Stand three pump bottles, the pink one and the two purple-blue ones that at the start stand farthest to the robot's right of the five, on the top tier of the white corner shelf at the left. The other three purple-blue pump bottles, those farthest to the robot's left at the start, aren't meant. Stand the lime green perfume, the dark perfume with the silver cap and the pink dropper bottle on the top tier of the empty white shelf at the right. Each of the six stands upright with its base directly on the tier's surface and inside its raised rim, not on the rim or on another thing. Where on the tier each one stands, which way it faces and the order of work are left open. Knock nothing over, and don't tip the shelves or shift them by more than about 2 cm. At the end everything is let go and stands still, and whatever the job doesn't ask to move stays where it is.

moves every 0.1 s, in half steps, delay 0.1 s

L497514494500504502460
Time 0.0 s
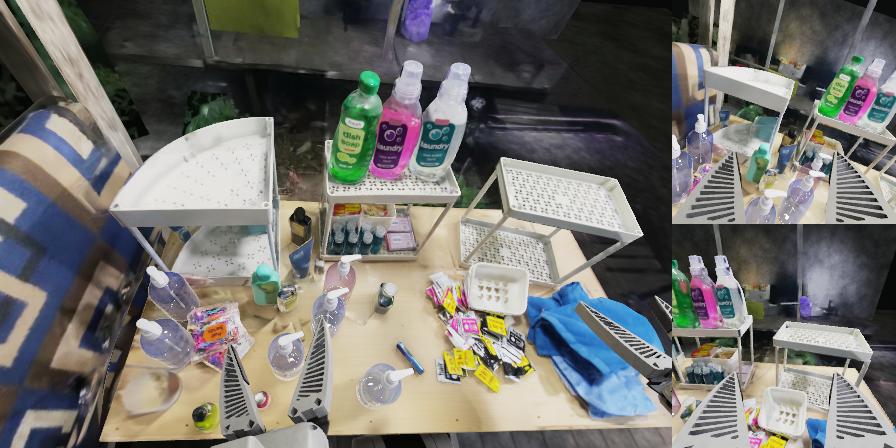C555 R622605293492535593599497510119e616566129 L490608277489537592593470523119e522564116

L495528487500506504460
L492546479499510508460e442478479
L491558471497514510482e422472475
L491564469496518514491
L491564471498520514500
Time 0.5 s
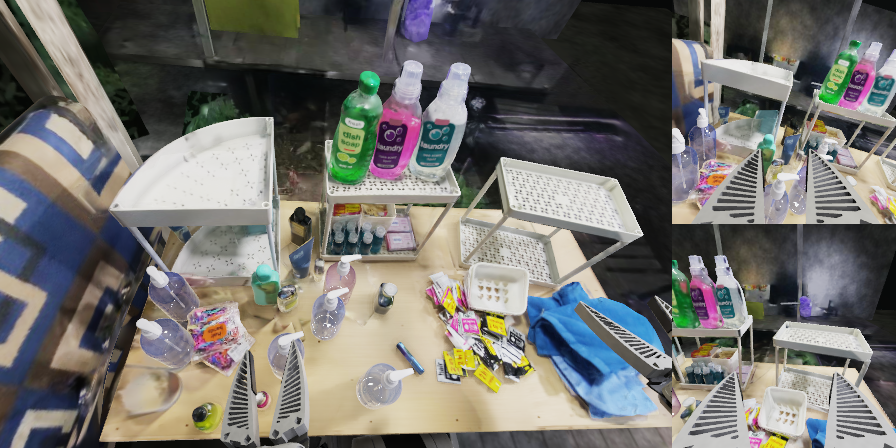C555 R622605293492535593599497510119e616566129 L488618273494537593596476516057e513561113

L485564468498522516500
L483560470498522518500e446496500
L483556470500518516500e454498501
L486556466501516512500
L484556464499514510500
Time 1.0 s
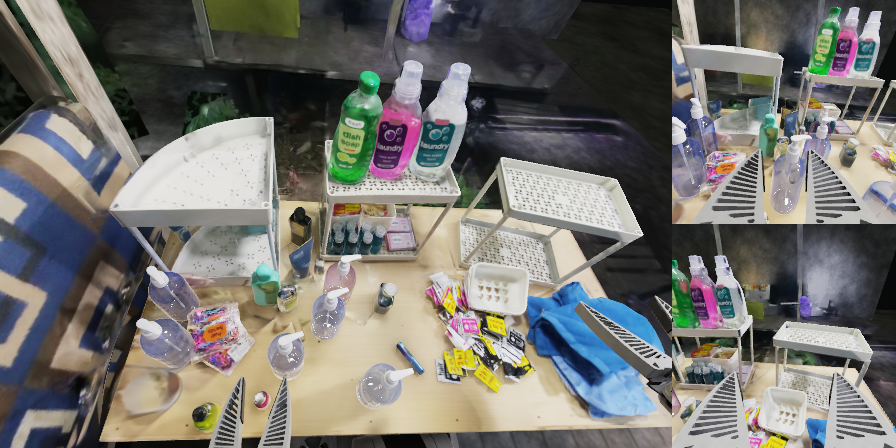C555 R622605293492535593599497510119e616566129 L484635263506539592599489498057e502560113

L482554464499512508500
L484554466501512508500
L484556466501510508500
L483558468501510506500
L483556468499510506500
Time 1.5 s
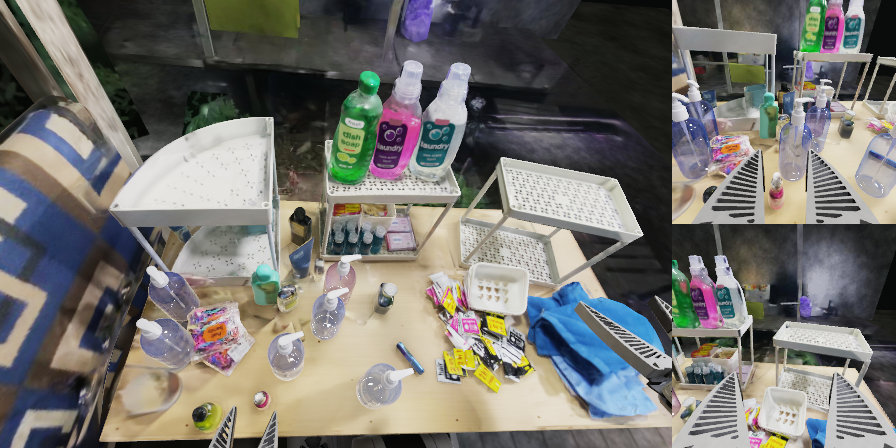C555 R622605293492535593599497510119e616566129 L480648255512539591599494489057e498562115

L488532483500506504500
L491528489502504504500
L491534487502504504500
L491536487500506504500
L497522494
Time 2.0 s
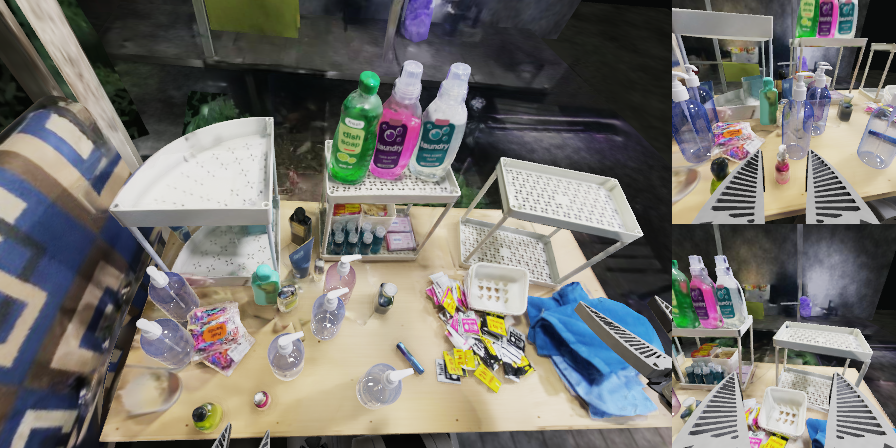C555 R622605293492535593599497510119e616566129 L478658250515540590599497485057e495567118

L496518502
L498520504502502502500
L501518506
L503514506500504502500
L504512504
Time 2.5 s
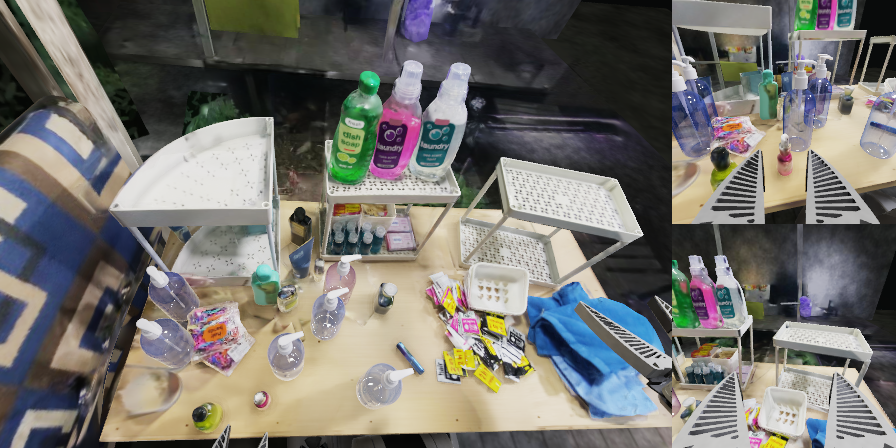C555 R622605293492535593599497510119e616566129 L477663249516540590599498483057e494570120

L502512504
L504512504
L506510505
L504508502502504502500
L504504502
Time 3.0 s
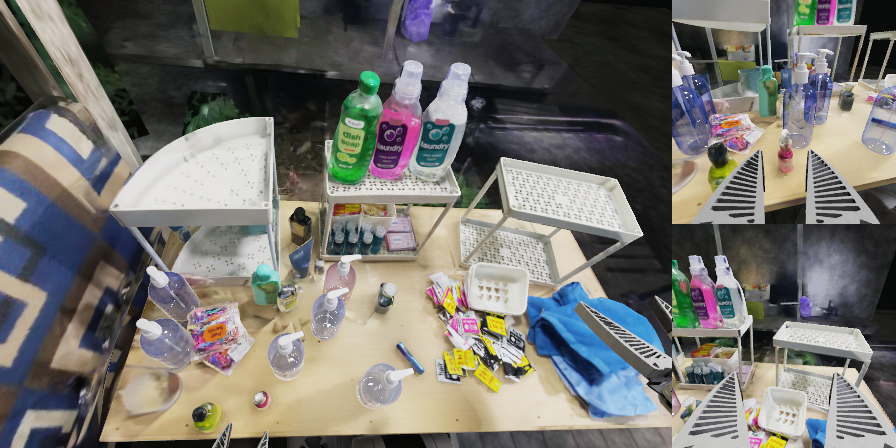C555 R622605293492535593599497510119e616566129 L476666250517540590598499482057e493572122

L504502502
L504500502
L504500500
L504500500
L504500500
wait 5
L504512523
L507522543
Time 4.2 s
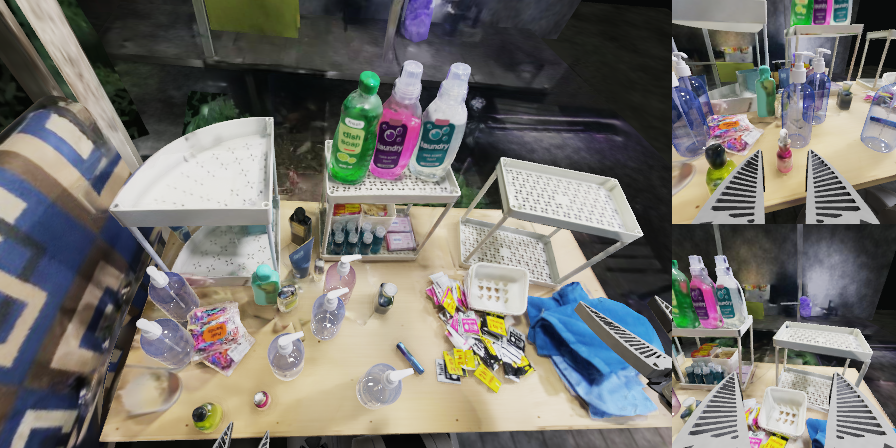C555 R622605293492535593599497510119e616566129 L478667252518540590598500480057e492574123

L504524555
L502524555
L503520547
L501518540
L501516530
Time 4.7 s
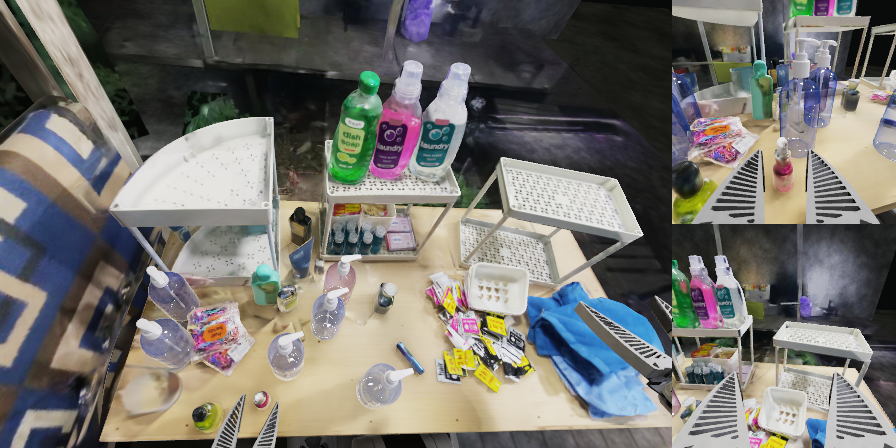C555 R622605293492535593599497510119e616566129 L480672264518540590598500480057e491581129

L499512524
L498510516
L497508512
L497506506498498498460
L498504500498498498460
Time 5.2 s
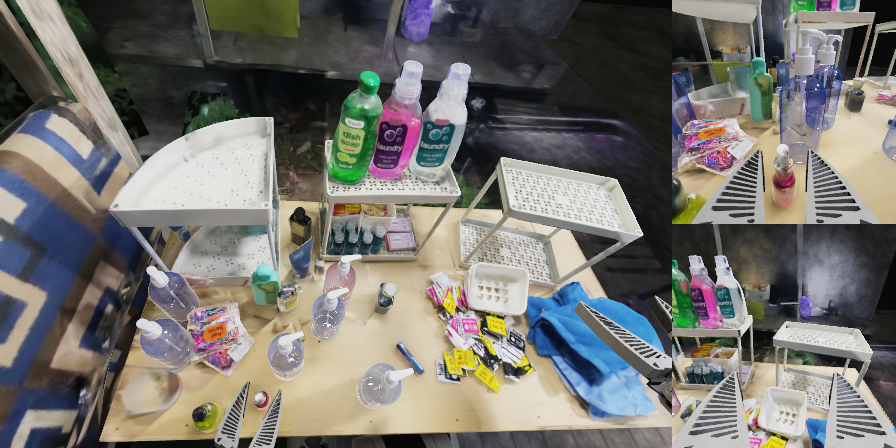C555 R622605293492535593599497510119e616566129 L480674267518540590598500480047e490584132

L498502500498498500462
L498500500500498500478
L496502498500498500480
L498502498500500500480
L498500500500500500480
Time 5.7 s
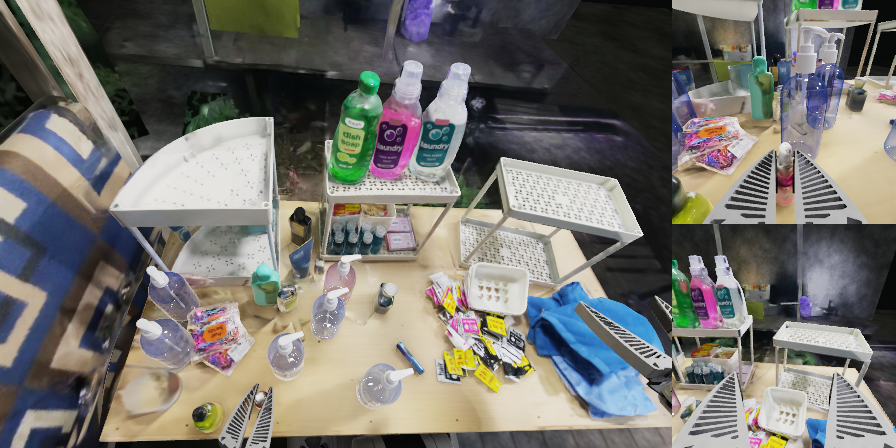C555 R622605293492535593599497510119e616566129 L480674268518540590598500481021e491583132

L505484494
L513466489
L528448481
L541438474
L531462479
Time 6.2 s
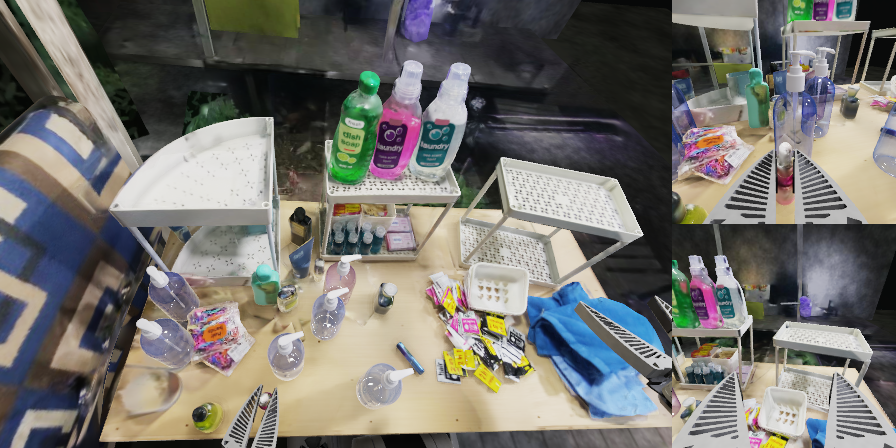C555 R622605293492535593599497510119e616566129 L484666266518539590598500481021e492580128

L510492487
L500504496
hold
hold
L518484498498502500490
L537464496
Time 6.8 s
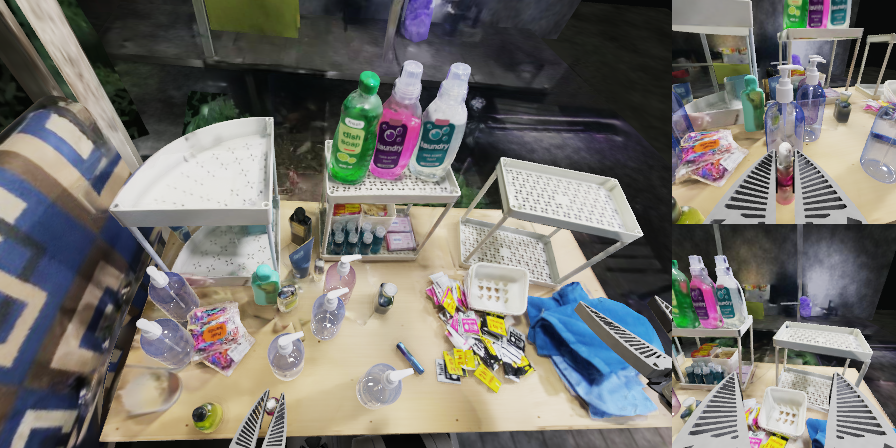C555 R622605293492535593599497510119e616566129 L487662264518540590598499481021e495575123

L560448503500504500490
L573442512500506500490
L566450523500506500490
L555462530500506500490
L550468538500506500490
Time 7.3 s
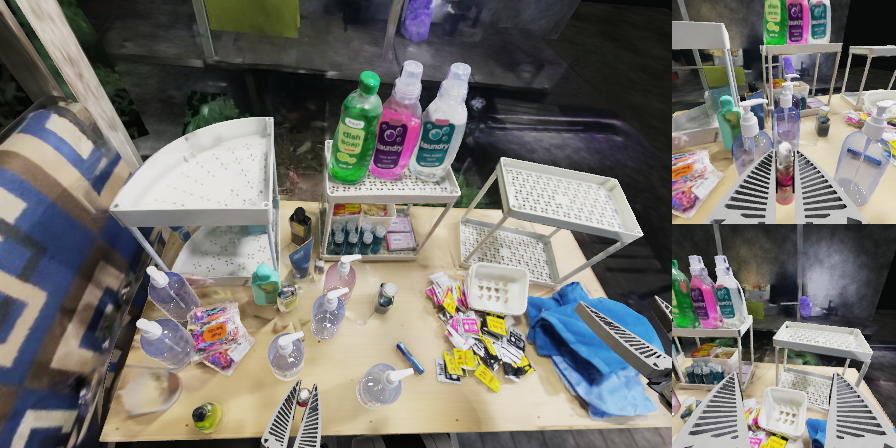C555 R622605293492535593599497510119e616566129 L503650267522540589597499476021e498571120

L547470544500506500490
L547470552500506500490
L546472554500506500490
L544472555502506500490
L542472555502508502490
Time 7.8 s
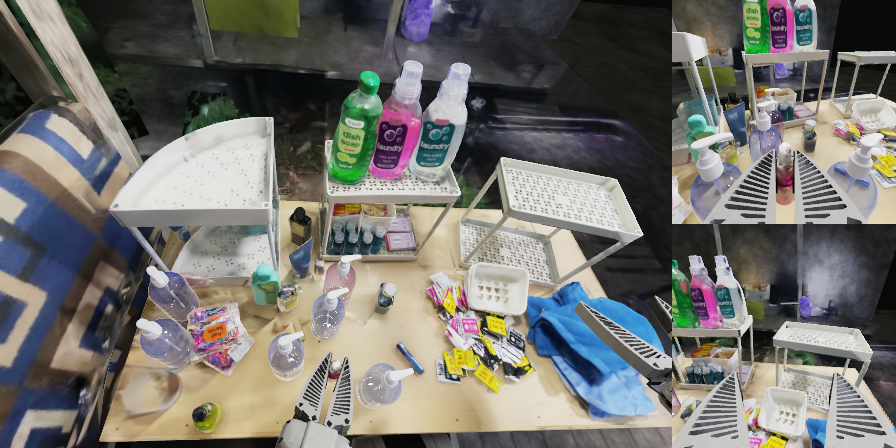C555 R622605293492535593599497510119e616566129 L517643279527541587596498471021e498577125

L542472557502508502490
L544472557502506500490
L544472557502506500490
L542470557502506500490
L540468559502506500490
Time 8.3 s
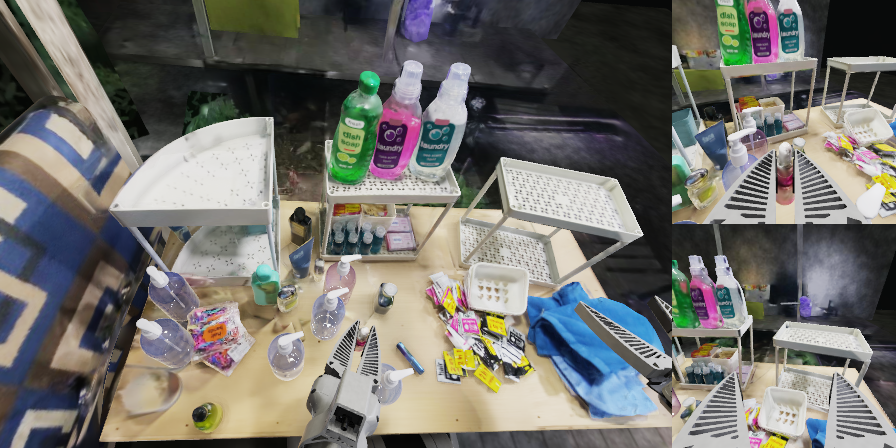C555 R622605293492535593599497510119e616566129 L528638292532541585594498465021e496587135

L540468559502508502490
L542468557502508502490
L544466555502508500490
L544464553502506500490
L544462553502506500490
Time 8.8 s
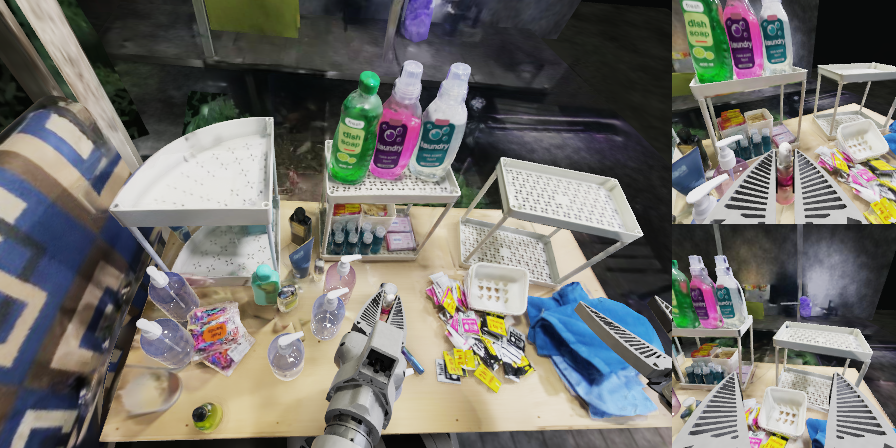C555 R622605293492535593599497510119e616566129 L540631305538541583591499459021e495597150

L543460551502506500490
L543458551502506500490
L545458549502508500490
L545456549502508500490
L545458547502506500490
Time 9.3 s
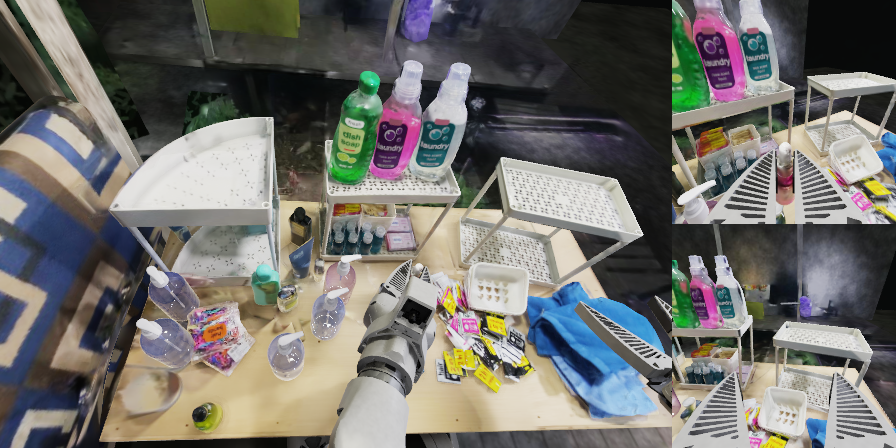C555 R622605293492535593599497510119e616566129 L551623315542541581589498454021e495604167

L547458546502506500490
L547458544502506500490
L545458543502506502490
L547460544502508502490
L547460544502508500490
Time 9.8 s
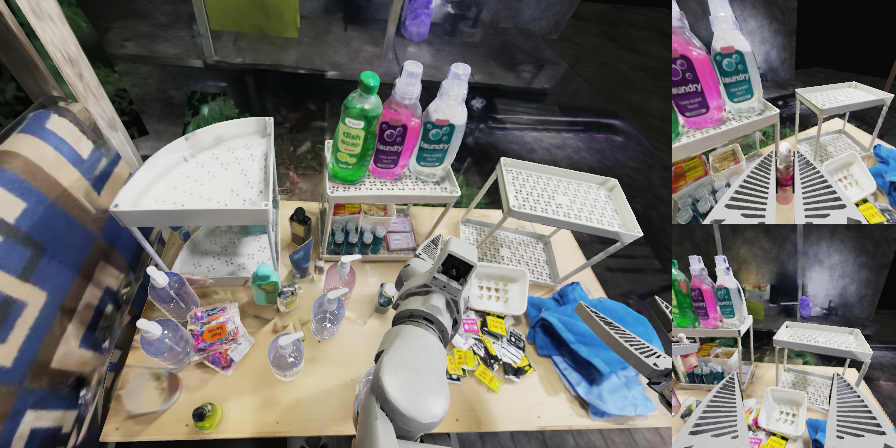C555 R622605293492535593599497510119e616566129 L564615325547541578586499449021e497607186

L549460544502506500490
L552460542502506500490
L552462542502508500490
L552464542500508500490
L558466541500508500490
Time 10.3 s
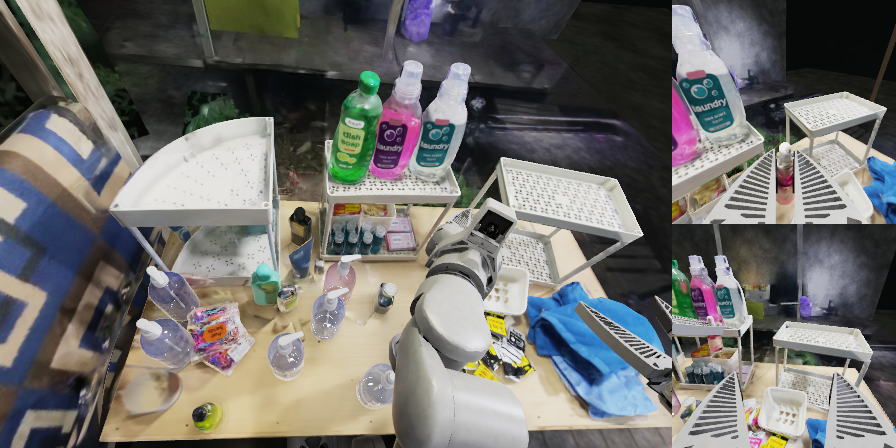C555 R622605293492535593599497510119e616566129 L578606335552541575582499443021e502605206

L560468541502508498490
L560472541502508498490
L564470541502510498490
L566470542502510498490
L566472542502510500490e532472556
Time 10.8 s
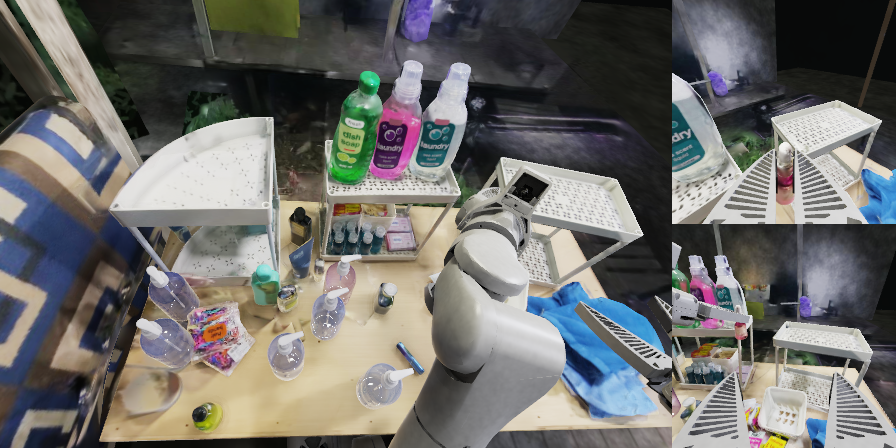C555 R622605293492535593599497510119e616566129 L591602344557541571579499438021e507601220

L566476540502510498490
L566478542502510498490
L566484542502510498490
L568486540502510498490
L568492540502510498490
